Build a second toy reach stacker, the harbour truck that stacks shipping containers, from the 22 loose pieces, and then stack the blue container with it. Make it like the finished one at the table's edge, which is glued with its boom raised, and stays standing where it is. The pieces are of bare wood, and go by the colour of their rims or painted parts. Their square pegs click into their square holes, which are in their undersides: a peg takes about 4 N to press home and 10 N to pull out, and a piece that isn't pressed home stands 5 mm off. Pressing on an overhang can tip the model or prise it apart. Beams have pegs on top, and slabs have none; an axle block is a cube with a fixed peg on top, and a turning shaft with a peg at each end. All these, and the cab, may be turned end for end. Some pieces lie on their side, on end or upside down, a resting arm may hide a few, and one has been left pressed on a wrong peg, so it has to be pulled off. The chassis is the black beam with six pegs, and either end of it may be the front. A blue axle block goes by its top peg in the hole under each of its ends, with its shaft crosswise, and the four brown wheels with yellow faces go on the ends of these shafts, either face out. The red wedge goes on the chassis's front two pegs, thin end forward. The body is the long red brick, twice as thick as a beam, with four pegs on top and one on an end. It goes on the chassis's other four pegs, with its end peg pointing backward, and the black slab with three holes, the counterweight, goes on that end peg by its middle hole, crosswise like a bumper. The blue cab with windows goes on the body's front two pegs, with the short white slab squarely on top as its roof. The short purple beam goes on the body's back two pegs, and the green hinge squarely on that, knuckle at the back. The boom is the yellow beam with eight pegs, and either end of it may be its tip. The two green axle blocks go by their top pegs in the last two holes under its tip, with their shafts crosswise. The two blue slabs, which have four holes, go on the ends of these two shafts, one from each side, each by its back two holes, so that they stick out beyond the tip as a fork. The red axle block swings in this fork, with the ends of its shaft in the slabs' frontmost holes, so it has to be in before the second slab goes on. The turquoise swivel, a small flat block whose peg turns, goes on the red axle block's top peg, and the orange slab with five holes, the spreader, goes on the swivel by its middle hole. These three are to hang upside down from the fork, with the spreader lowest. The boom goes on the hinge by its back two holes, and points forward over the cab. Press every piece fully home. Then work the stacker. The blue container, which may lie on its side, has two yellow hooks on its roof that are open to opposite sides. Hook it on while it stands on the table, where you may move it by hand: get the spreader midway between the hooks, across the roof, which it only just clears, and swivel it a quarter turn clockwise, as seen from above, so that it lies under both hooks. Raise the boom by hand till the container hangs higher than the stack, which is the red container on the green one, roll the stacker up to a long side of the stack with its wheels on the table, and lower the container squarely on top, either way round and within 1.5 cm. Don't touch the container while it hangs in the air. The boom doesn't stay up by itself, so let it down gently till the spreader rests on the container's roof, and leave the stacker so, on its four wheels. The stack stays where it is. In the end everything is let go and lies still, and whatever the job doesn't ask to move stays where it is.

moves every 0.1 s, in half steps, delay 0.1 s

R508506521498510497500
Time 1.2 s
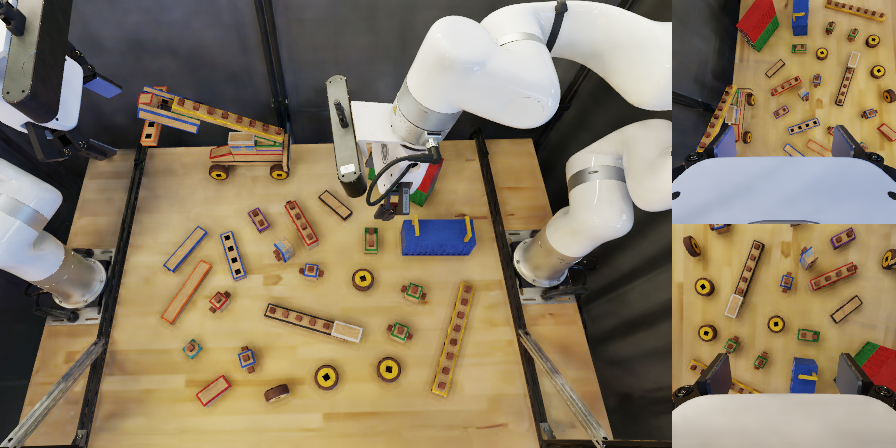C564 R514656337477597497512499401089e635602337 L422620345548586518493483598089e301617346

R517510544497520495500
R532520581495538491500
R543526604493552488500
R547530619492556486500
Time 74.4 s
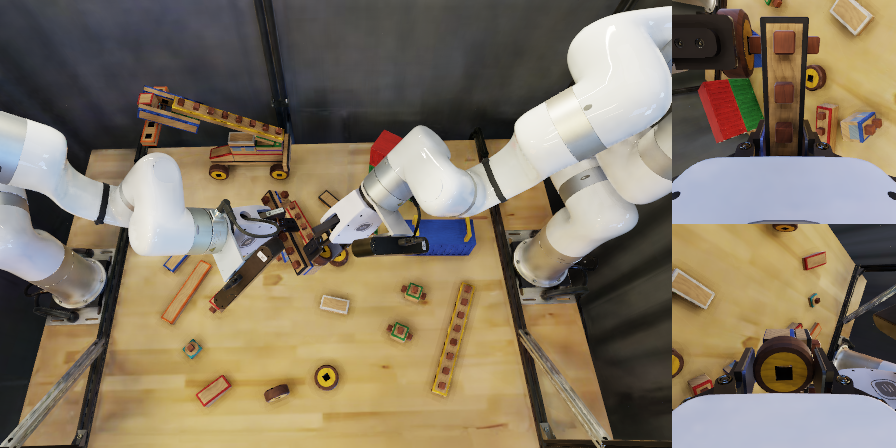C564 R488695326438571467564570531051e614600343 L473700342563571533563429533031e351599325

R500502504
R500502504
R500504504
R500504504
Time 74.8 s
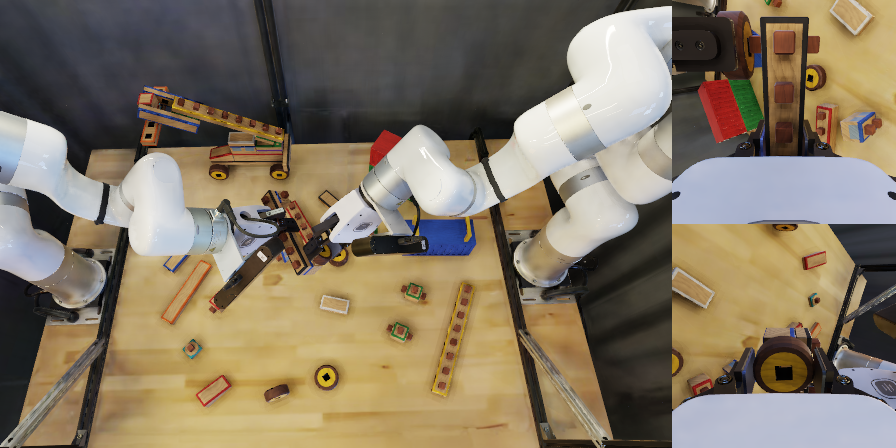C564 R488695326438571467564570531051e614600343 L473700342563571533563429533031e351599325

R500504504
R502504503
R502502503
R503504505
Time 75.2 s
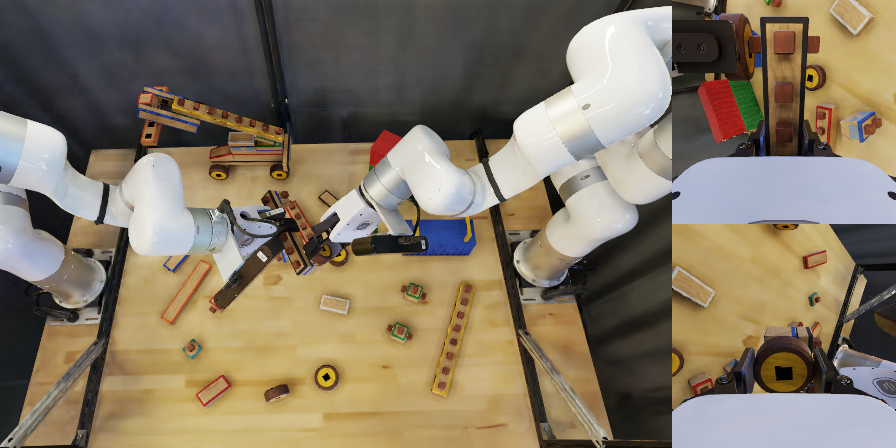C564 R488696327438571467564570531051e614600343 L473700342563571533563429533031e351599325

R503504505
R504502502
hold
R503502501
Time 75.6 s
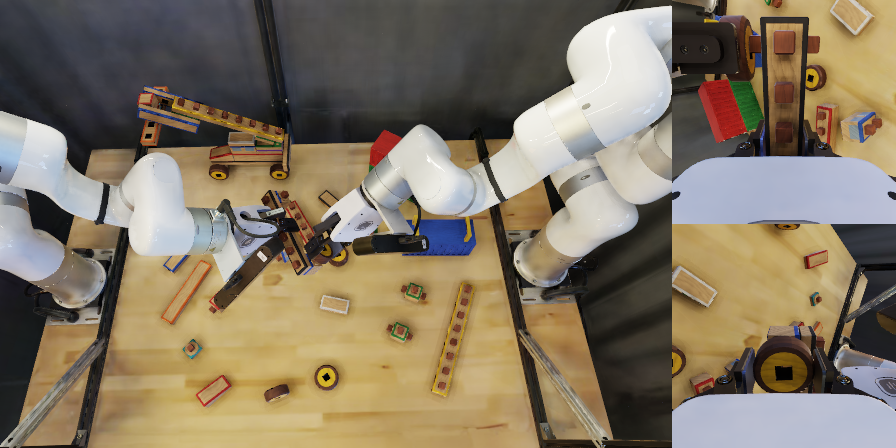C564 R488696327438571467564570531051e614600343 L473700342563571533563429533031e351599325

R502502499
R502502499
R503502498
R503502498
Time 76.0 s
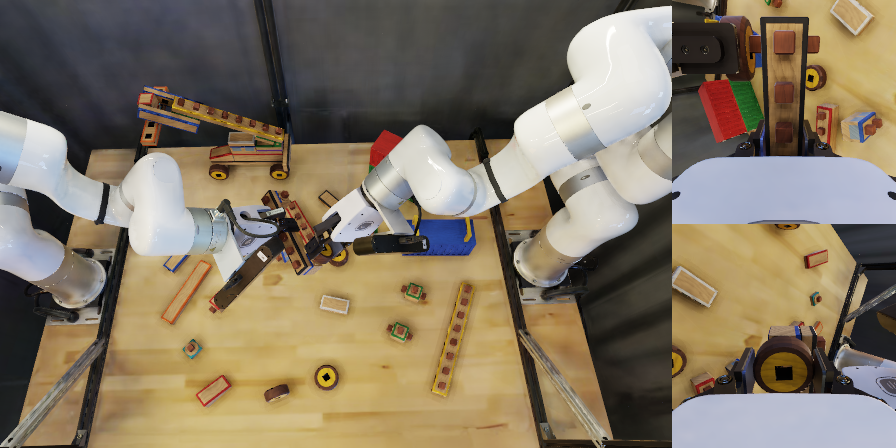C564 R488696327438571467564570531051e614600343 L473700342563571533563429533031e351599325

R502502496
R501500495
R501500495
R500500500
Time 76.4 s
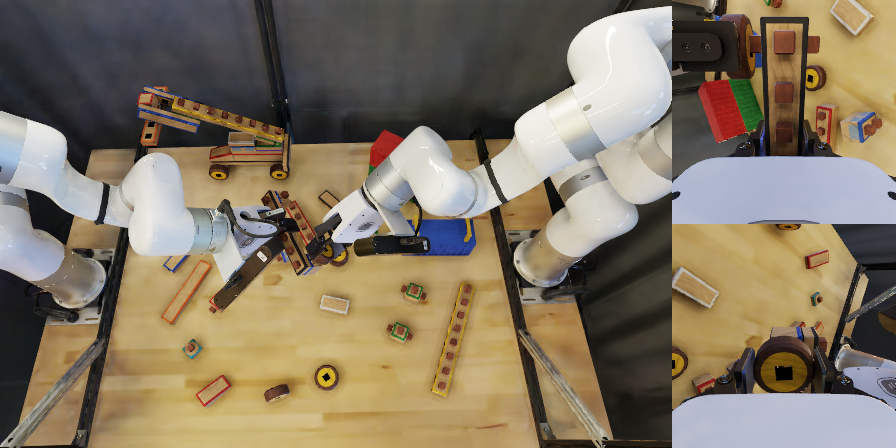C564 R489696327438571467564570531051e614600343 L473700342563571533563429533031e351599325

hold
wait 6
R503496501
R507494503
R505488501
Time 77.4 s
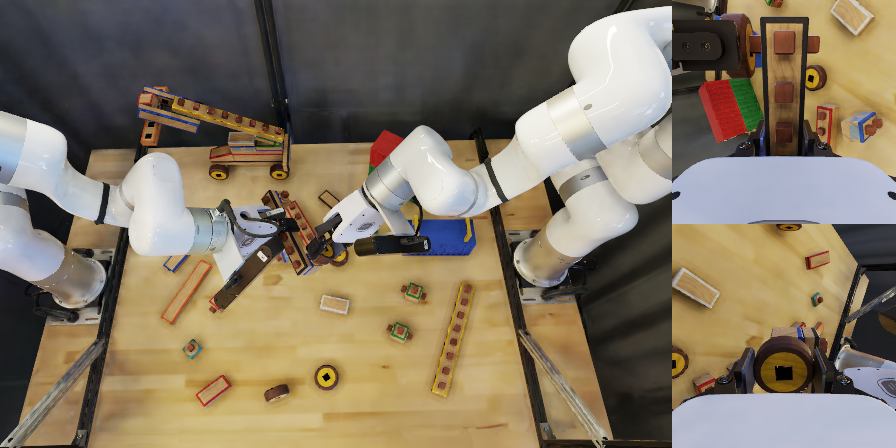C564 R489696327438572467564570531051e615600343 L474700342563571533563429533031e351599325

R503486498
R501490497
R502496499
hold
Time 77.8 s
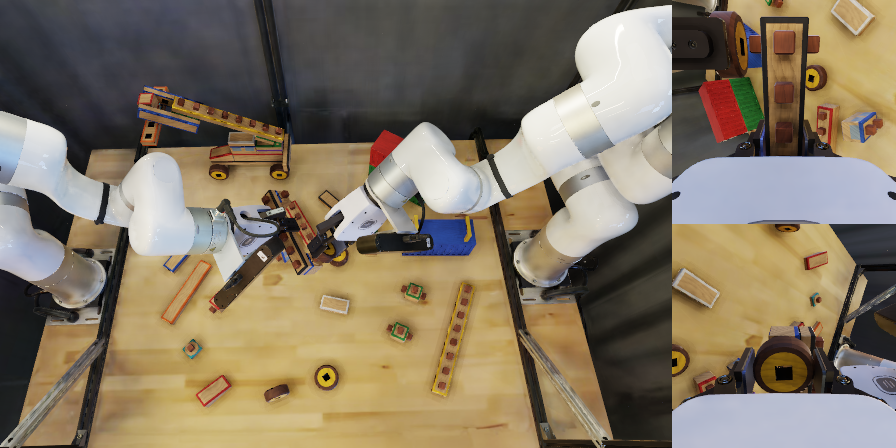C564 R490695327438572467564570531051e617600343 L474700342563571533563429533031e351599325

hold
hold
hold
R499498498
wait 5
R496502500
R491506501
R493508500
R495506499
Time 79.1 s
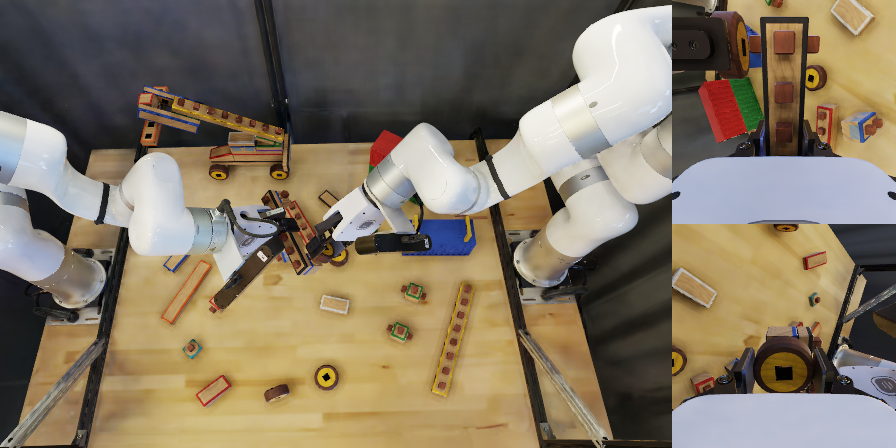C564 R489695327438571467564570531051e616600343 L473700342563571533563429533031e351599325

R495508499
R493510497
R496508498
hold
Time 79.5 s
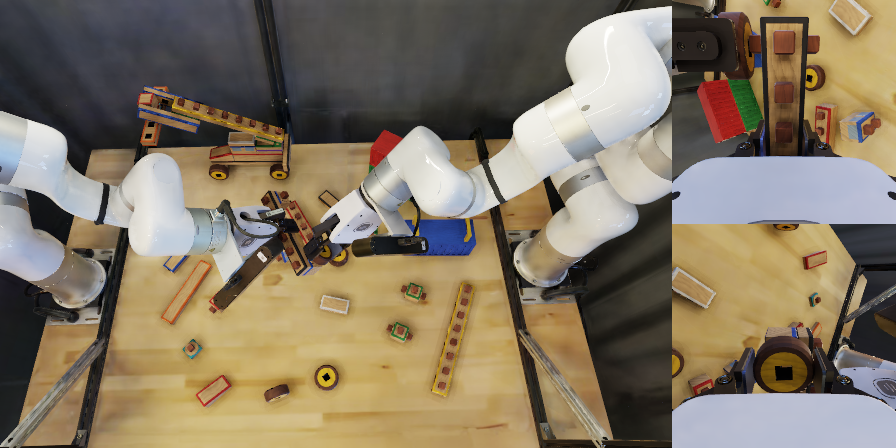C564 R488696326438571467564570531051e614600343 L473700342562571533563429533031e352599325

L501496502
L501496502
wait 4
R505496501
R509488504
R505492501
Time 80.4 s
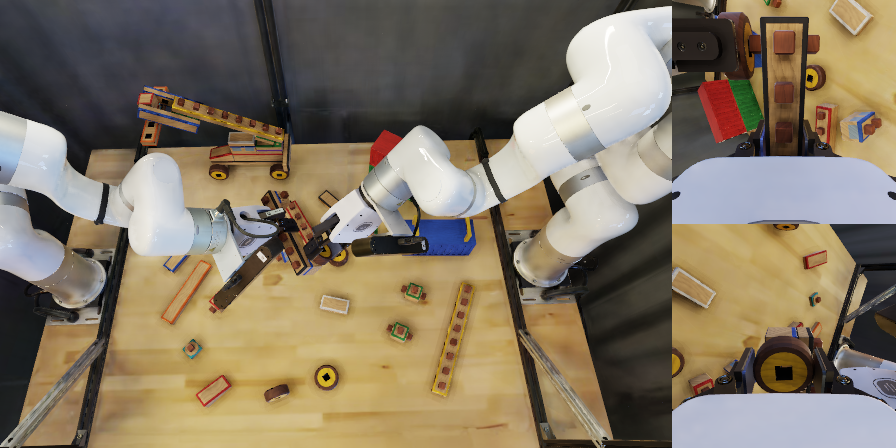C564 R488695327438572467564570531051e614600343 L473700342563571533563429532031e351599325

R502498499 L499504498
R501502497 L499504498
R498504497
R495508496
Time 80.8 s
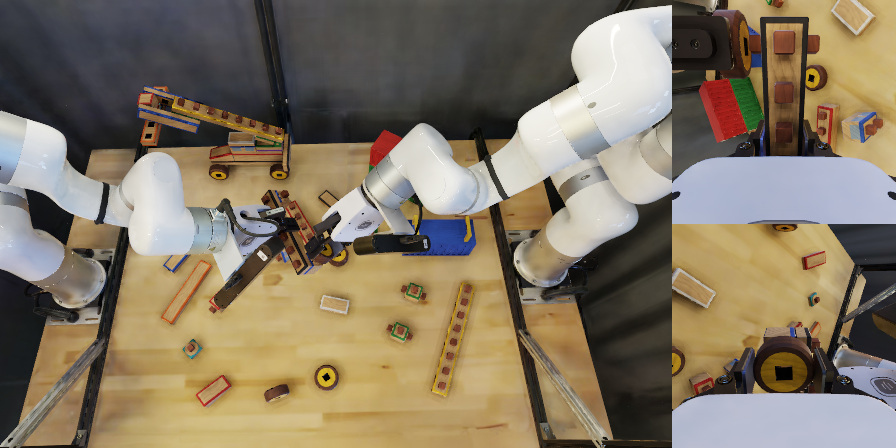C564 R488694327438571467564570531051e615600343 L473700342563571533562429533031e351599325

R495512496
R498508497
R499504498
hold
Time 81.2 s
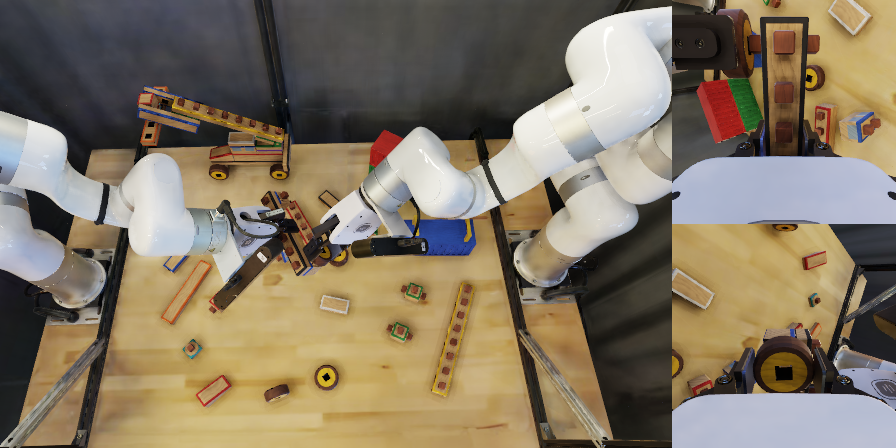C564 R488696326438571467564570531051e614600343 L473701342562571533563429533031e352599325

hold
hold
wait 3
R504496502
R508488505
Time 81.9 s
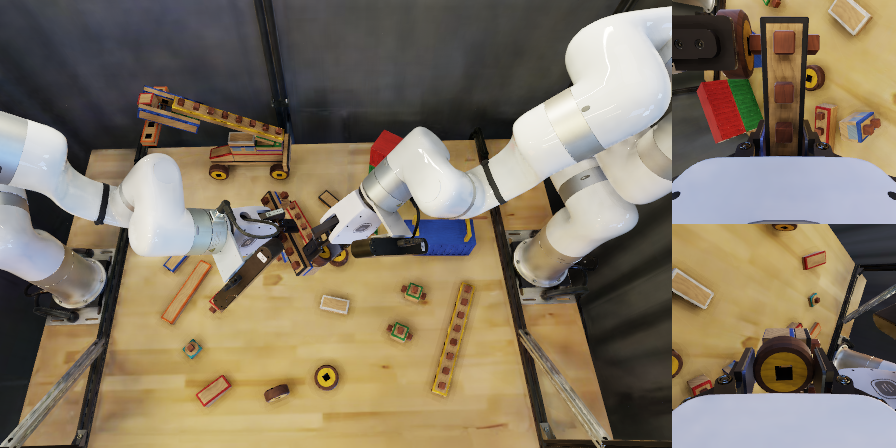C564 R488695326438571467564570531051e614600343 L473700342562571533563429533031e352599325

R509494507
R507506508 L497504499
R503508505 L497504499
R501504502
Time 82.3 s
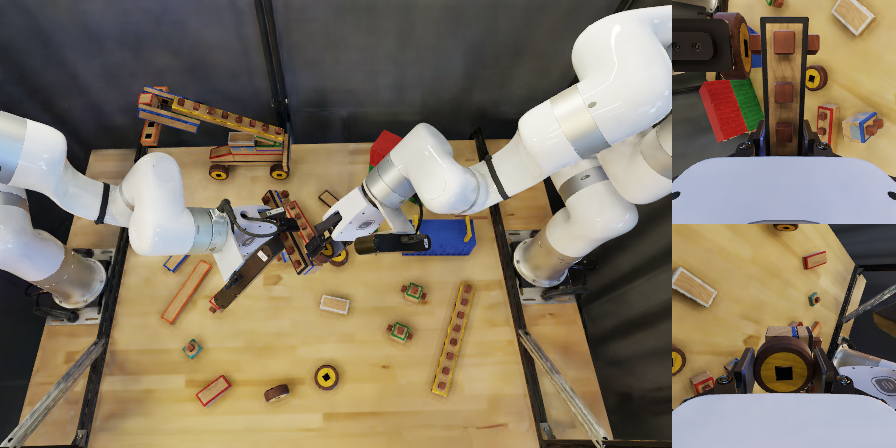C564 R489695327438571467564570531051e616600343 L474700342563570533562429533031e351599325

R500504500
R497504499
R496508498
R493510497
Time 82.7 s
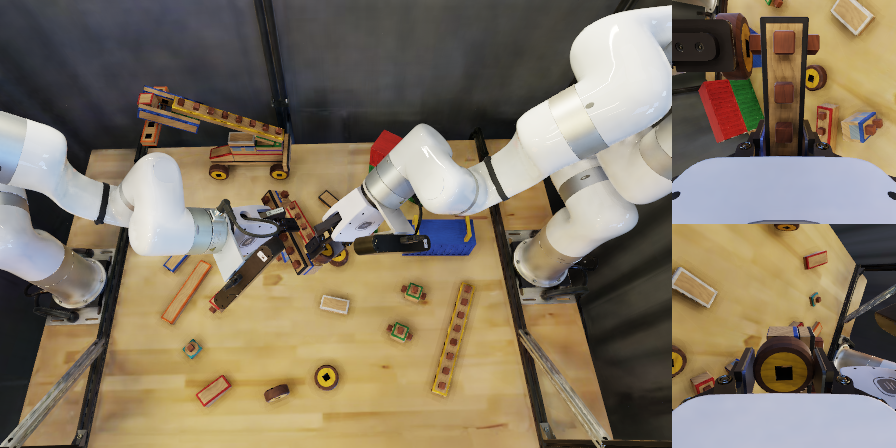C564 R488695327438571467564570531051e615600343 L473700342563571533563429533031e351599325

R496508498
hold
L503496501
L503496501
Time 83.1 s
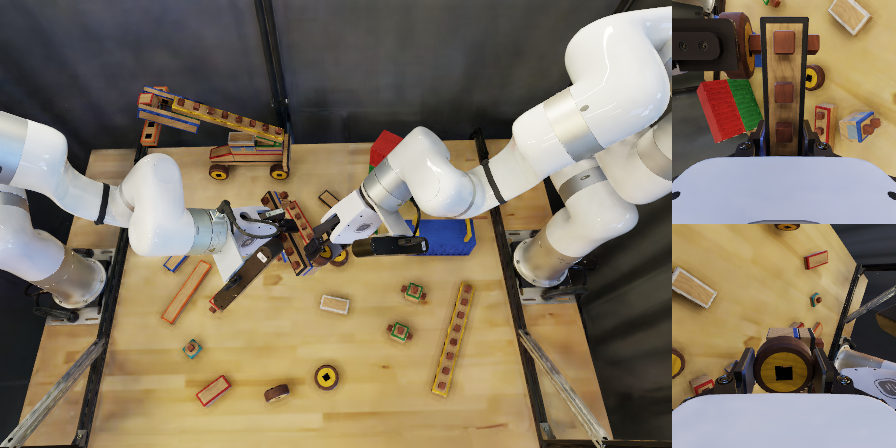C564 R488696327438571467564570531051e614600343 L473701342562571533563429533031e352599325

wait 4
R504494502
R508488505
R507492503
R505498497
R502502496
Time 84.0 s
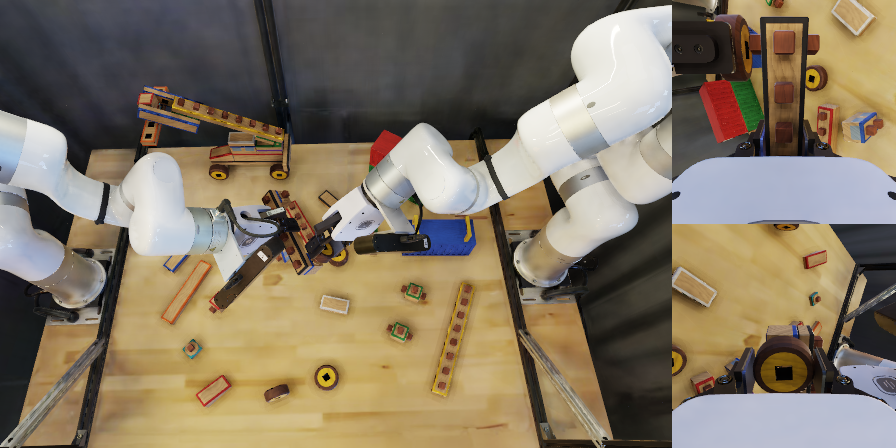C564 R489695327438571467564570531051e615600343 L474700342563570533563429533031e352599325

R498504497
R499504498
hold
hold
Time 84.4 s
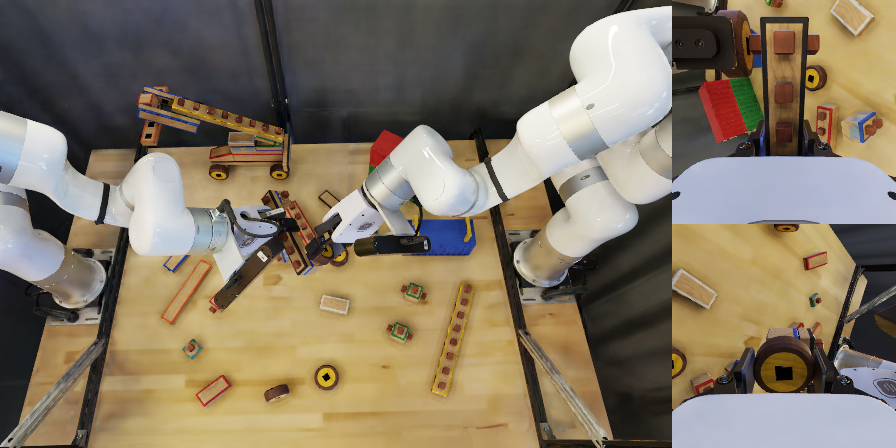C564 R489695327438571467564570531051e615600343 L473700342563571533563429533031e352599325

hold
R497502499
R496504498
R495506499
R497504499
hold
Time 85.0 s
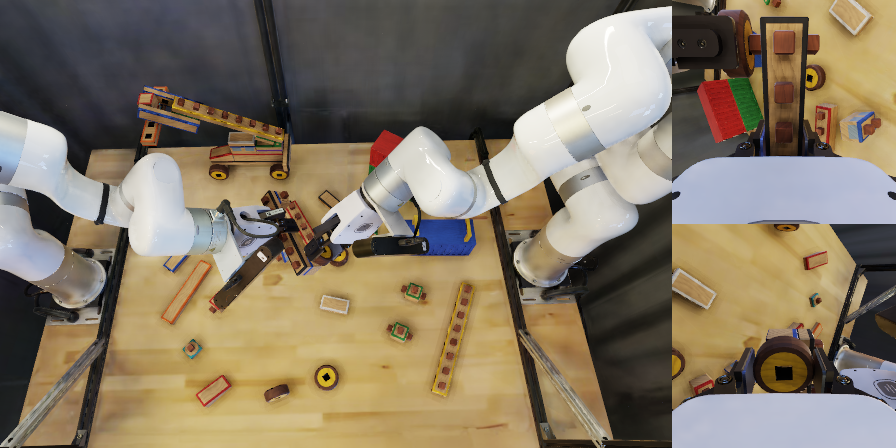C564 R488696326438571467564570531051e614600343 L473700342562571533563429533031e352599325

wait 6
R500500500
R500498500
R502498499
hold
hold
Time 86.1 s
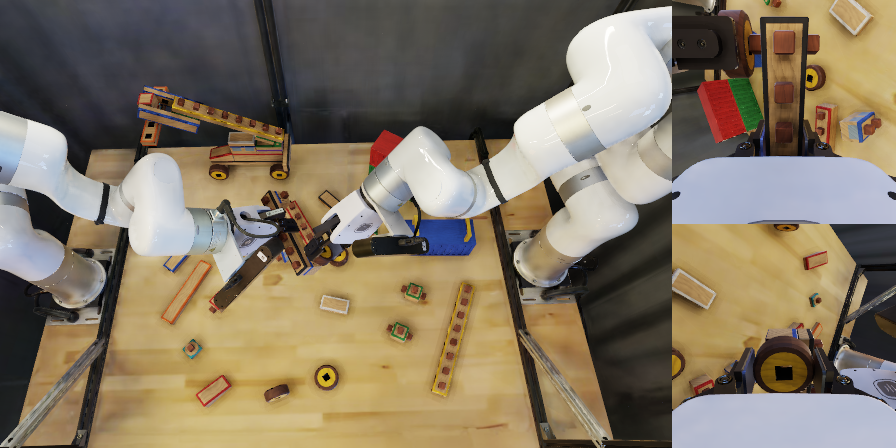C564 R488696326438571467564570531051e614600343 L473700342562571533563429533031e352599325

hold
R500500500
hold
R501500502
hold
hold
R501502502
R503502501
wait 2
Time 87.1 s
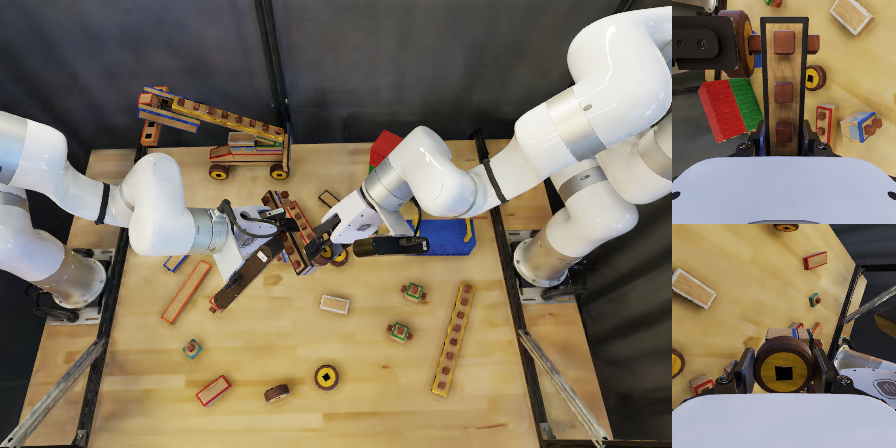C564 R488696326438571467564570531051e614600343 L473700342563571533563429533031e352599325

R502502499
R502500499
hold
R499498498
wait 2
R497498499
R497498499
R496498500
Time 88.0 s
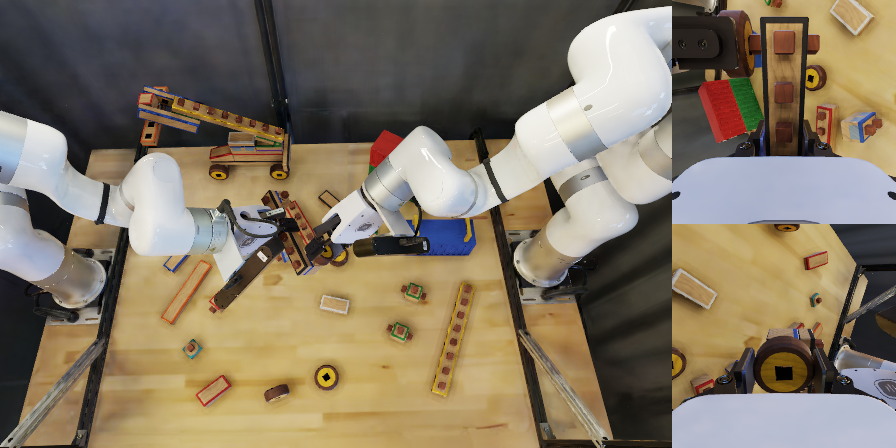C564 R488696326438572467564570531051e615600343 L473700342563571533563429533031e352599325

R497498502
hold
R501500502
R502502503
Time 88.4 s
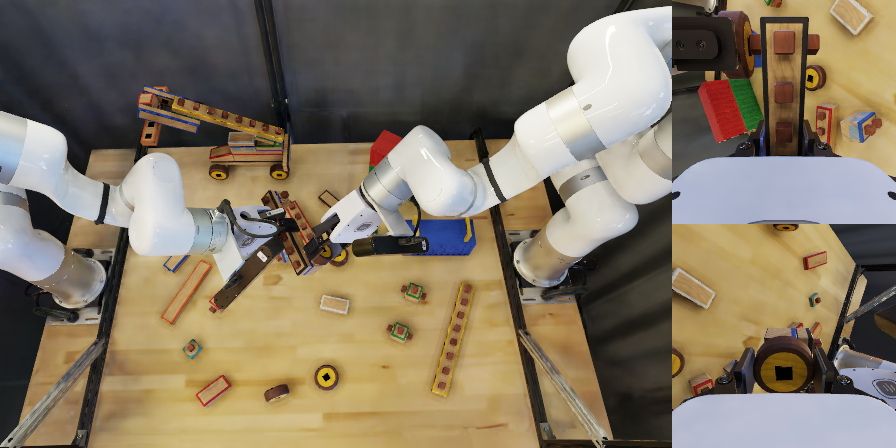C564 R488695326438571467564570531051e614600343 L473700342563571533563429533031e352599325

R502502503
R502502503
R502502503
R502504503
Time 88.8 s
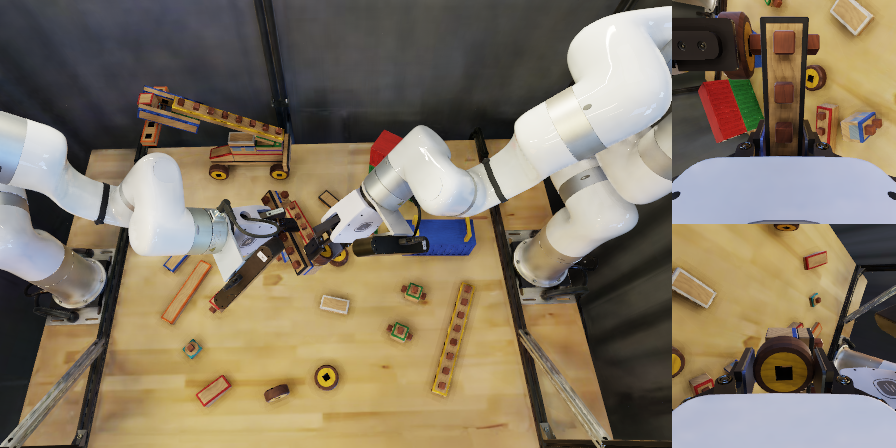C564 R488696327438571467564570531051e614600343 L473700342563571533563429533031e352599325

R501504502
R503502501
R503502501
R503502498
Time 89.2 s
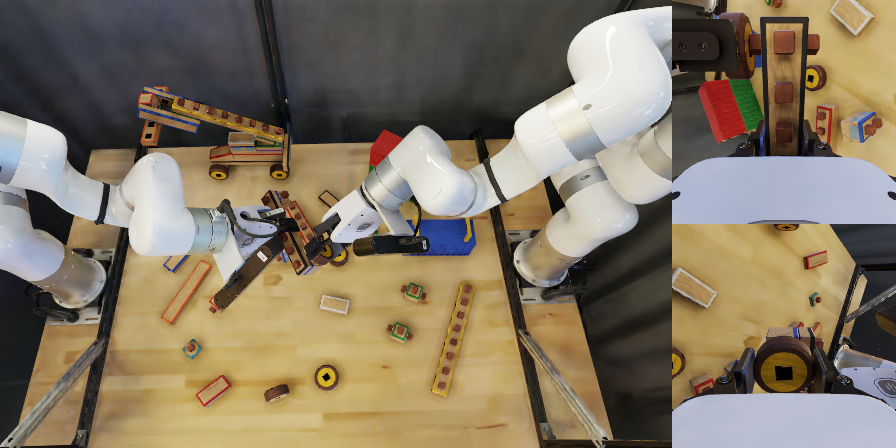C564 R488696327438571467564570531051e614600343 L473700342563571533563429533031e352599325

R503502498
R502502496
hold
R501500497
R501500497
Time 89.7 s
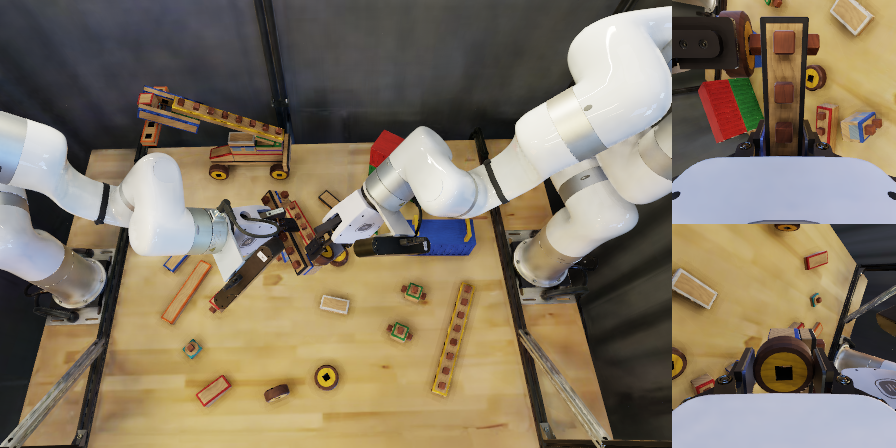C564 R489696327438571467564570531051e615600343 L473700342563571533563429533031e352599325

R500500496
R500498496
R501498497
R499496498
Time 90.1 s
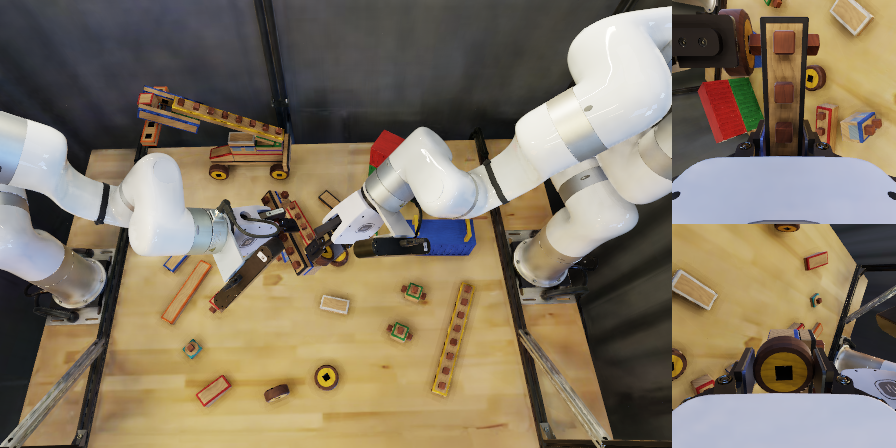C564 R489696326438572467564570531051e615600343 L473700342563571533563429533031e352599325

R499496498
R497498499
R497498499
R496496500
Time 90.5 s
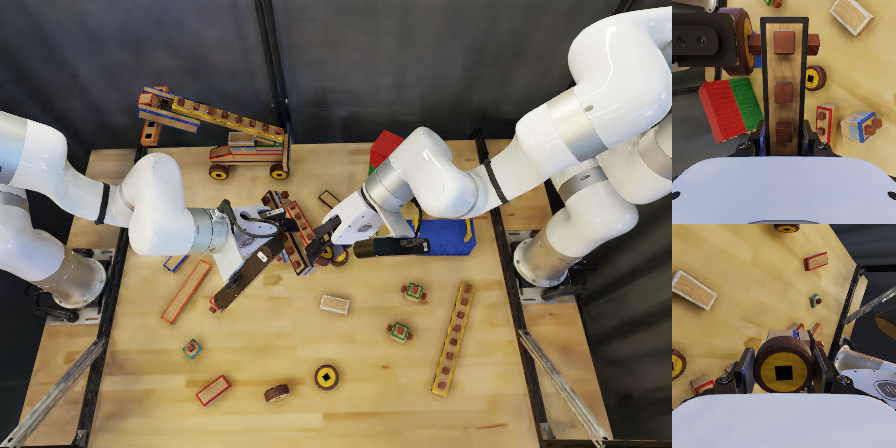C564 R488696326438572467564570531051e615600343 L473700342563571533563429533031e352599325

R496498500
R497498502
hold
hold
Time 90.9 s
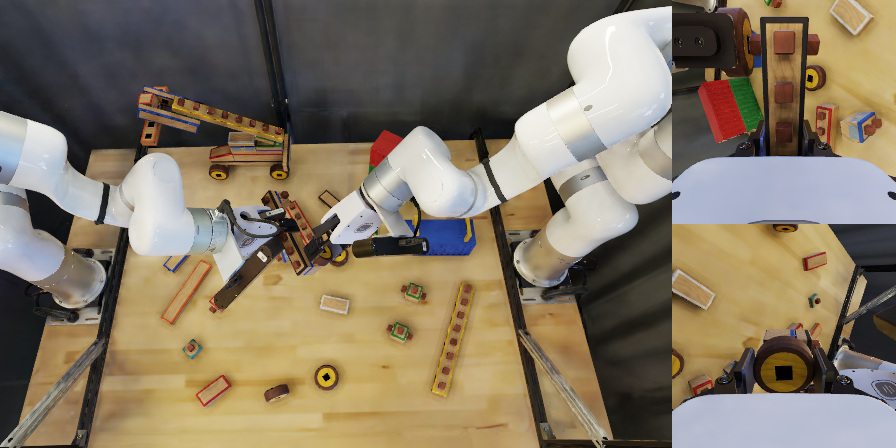C564 R488695326438572467564570531051e614600343 L473700342563571533563429533031e352599325

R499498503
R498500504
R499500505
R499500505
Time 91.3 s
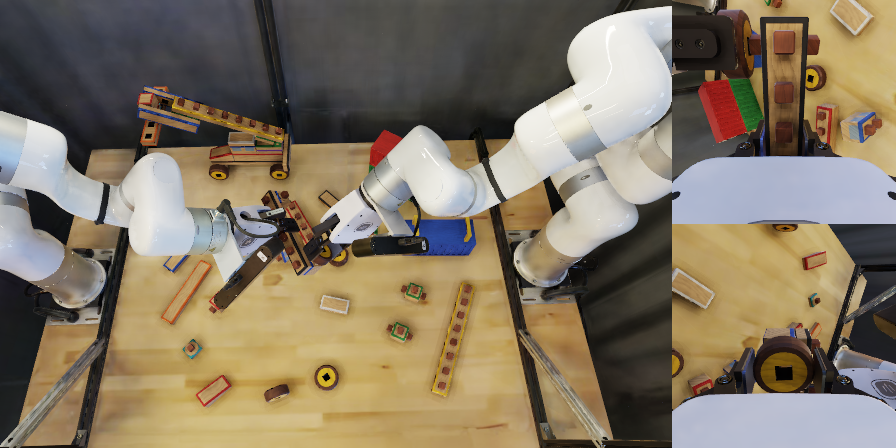C564 R488695326438571467564570531051e614600343 L473700342563571533563429533031e352599325

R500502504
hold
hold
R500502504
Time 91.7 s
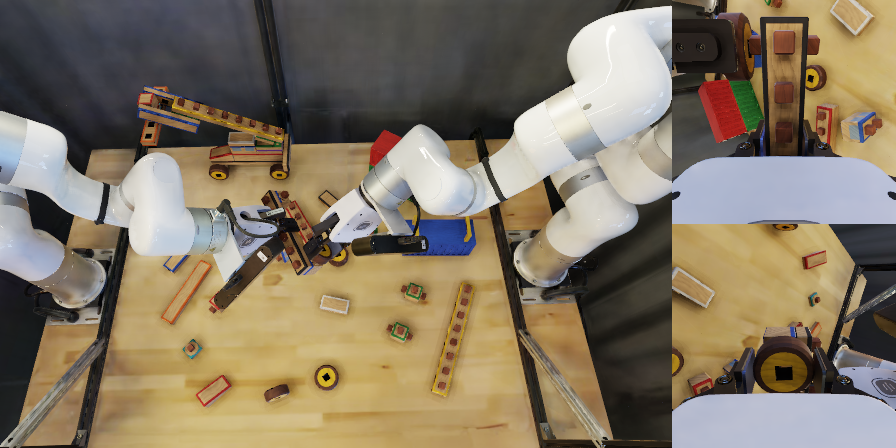C564 R488695327438571467564570531051e614600343 L473700342563571533563429533031e352599325

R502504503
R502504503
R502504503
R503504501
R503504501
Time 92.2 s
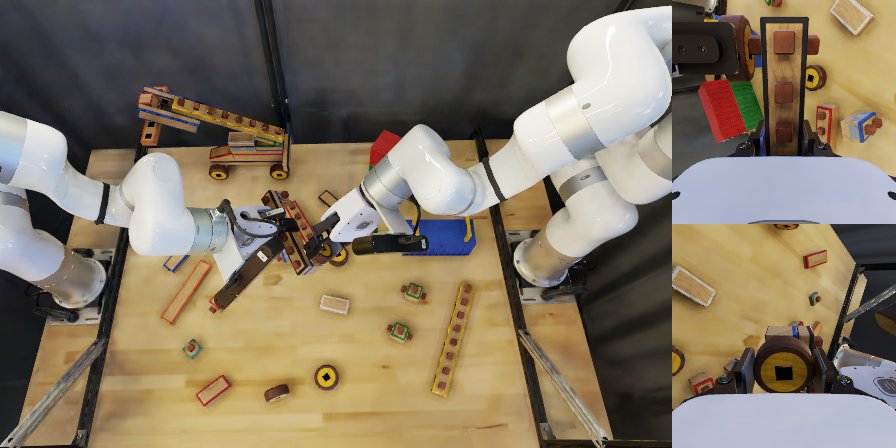C564 R488696327438571467564570531051e614600343 L473700342563571533563429533031e352599325

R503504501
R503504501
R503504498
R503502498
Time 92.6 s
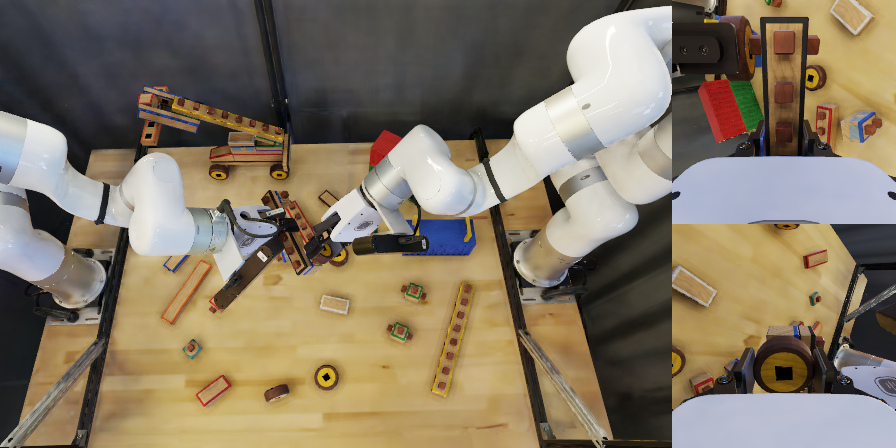C564 R488696327438571467564570531051e614600343 L473700342563571533563429533031e352599325

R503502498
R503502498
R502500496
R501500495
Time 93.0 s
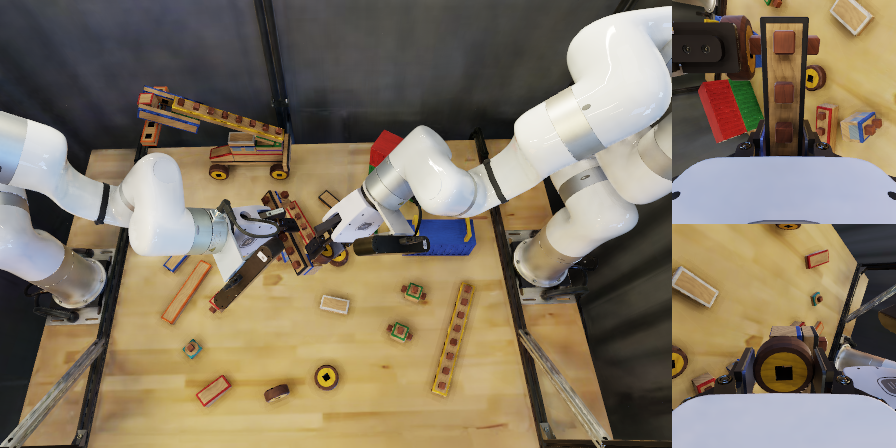C564 R489696327438571467564570531051e614600343 L473700342563571533563429533031e352599325

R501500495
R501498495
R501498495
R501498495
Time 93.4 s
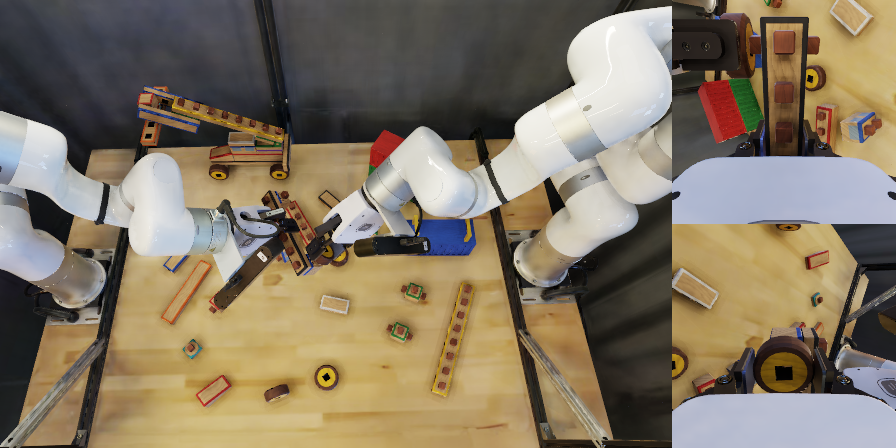C564 R489696327438572467565570531051e614600343 L473700342563571533563429533031e352599325

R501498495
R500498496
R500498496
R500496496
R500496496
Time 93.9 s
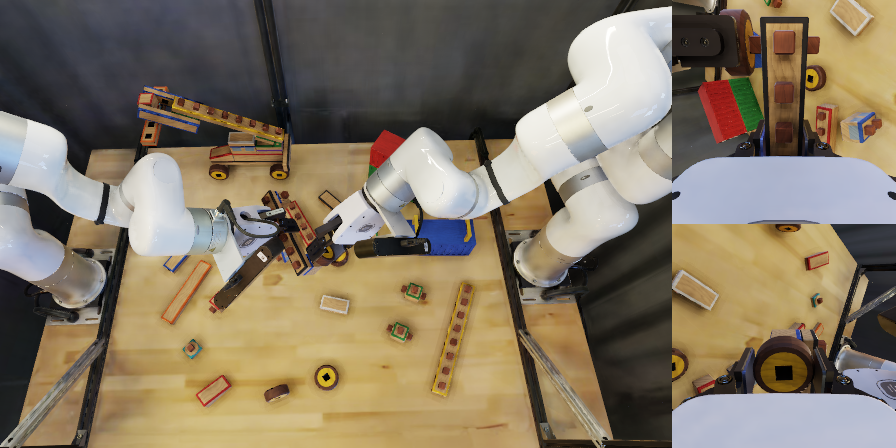C564 R489696326438572467565570531051e615600343 L473700342563571533563429533031e352599325

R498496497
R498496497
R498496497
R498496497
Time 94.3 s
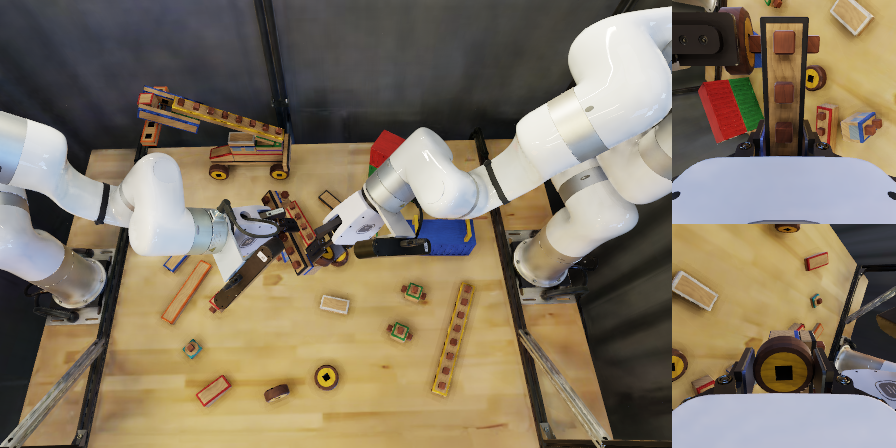C564 R489696326438572467565570531051e615600343 L473700342563571533563429533031e352599325

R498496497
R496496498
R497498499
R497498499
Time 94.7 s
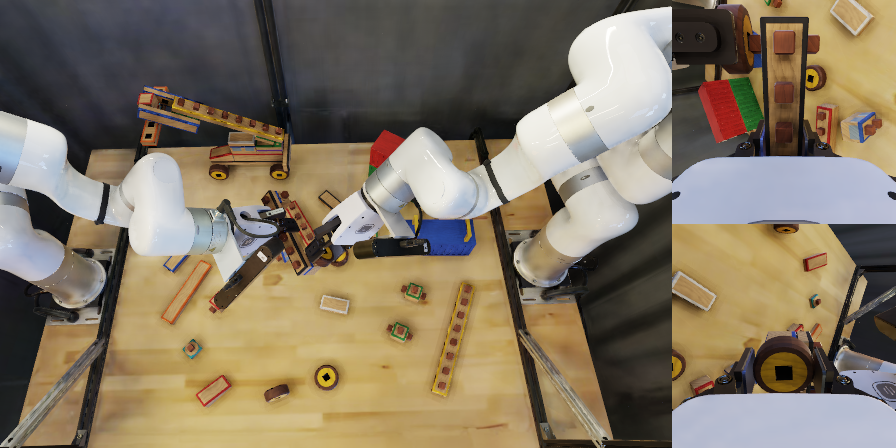C564 R488695325438572467564570531051e615600343 L473700342563571533563429533031e352599325

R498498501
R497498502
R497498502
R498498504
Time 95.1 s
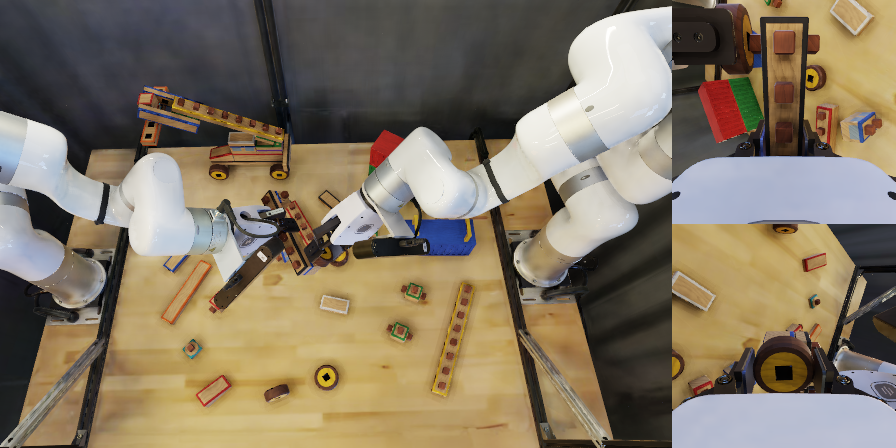C564 R488695325438572467564570531051e615600343 L473700342563571533563429533031e352599325

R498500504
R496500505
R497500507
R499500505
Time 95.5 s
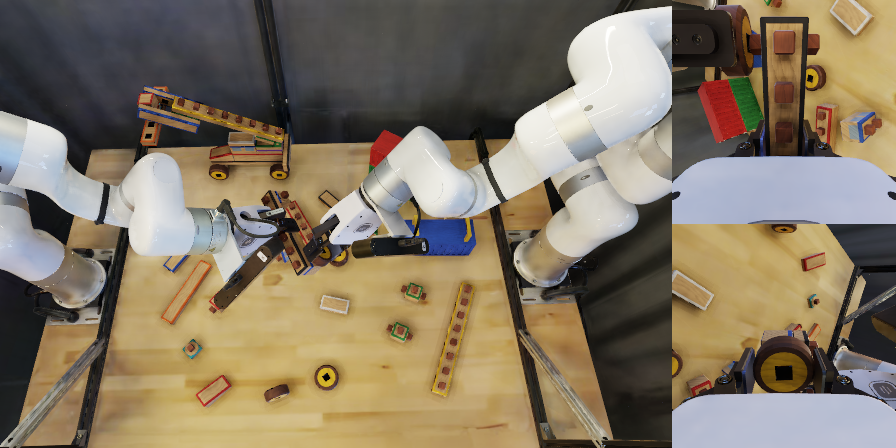C564 R488695326438571467564570531051e614600343 L473700342563571533563429533031e352599325

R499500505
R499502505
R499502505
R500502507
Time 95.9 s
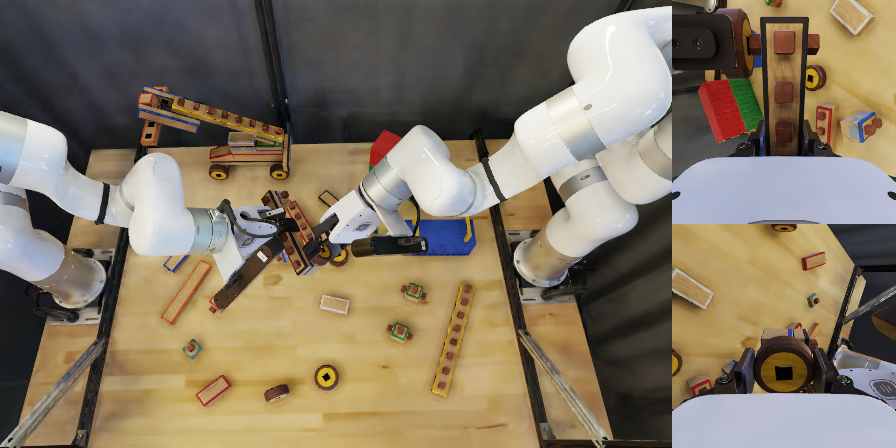C564 R487695326438571467564570532051e614600343 L473700342563571533563429533031e352599325

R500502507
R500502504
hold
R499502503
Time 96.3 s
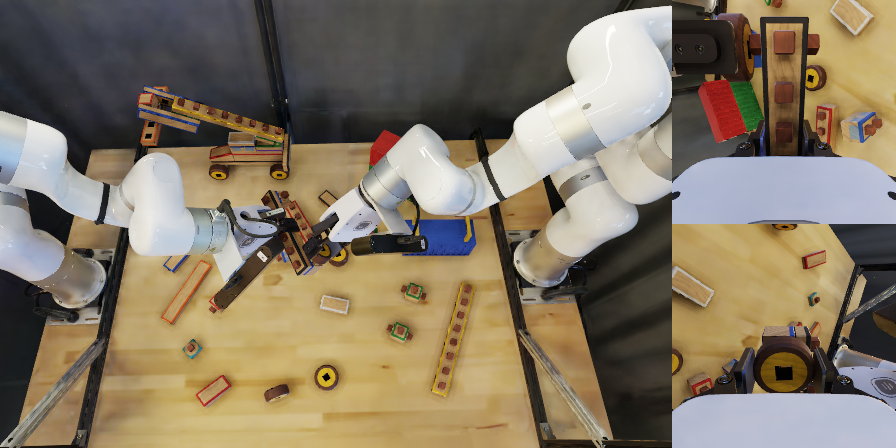C564 R487695327438571467564570531051e614600343 L473700342563571533563429533031e352599325

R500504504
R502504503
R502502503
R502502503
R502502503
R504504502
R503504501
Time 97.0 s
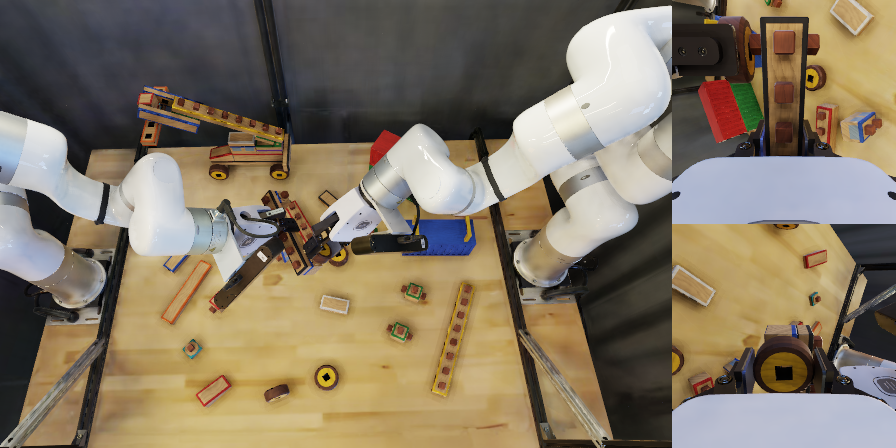C564 R488696327438571467564570531051e614600343 L473700342563571533563429533031e352599325

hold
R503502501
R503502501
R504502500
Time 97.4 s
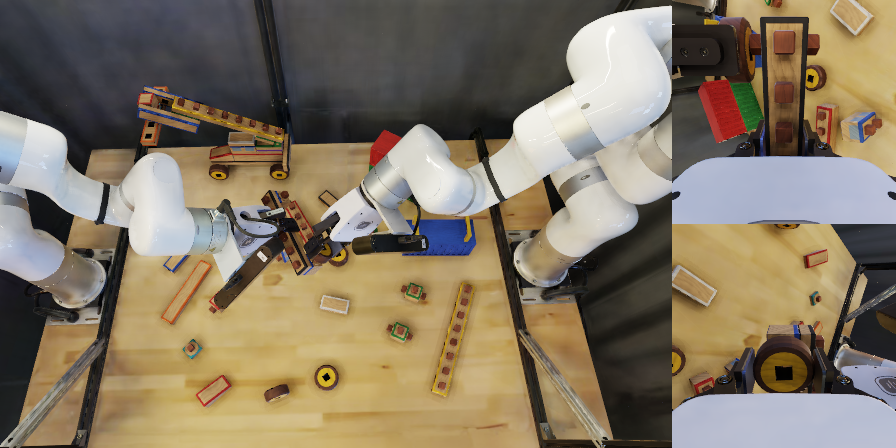C564 R488696327438571467564570531051e614600343 L473700342563571533563429533031e352599325

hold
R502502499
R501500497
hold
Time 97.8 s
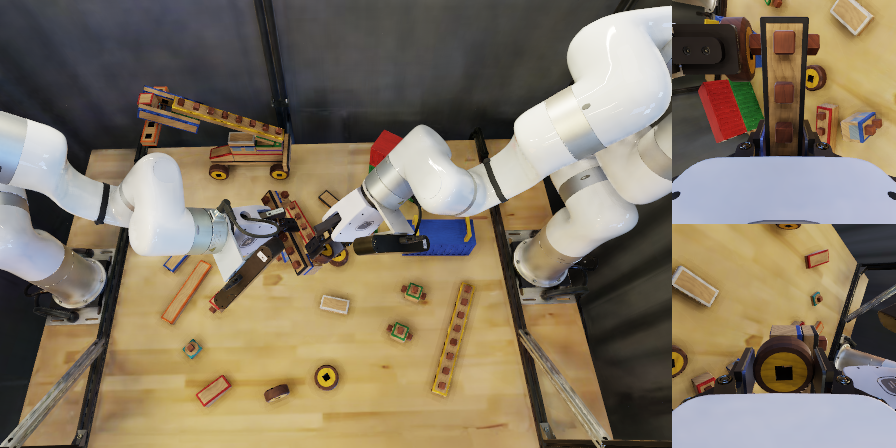C564 R488696327438571467564570531051e614600343 L473700342563571533563429533031e352599325

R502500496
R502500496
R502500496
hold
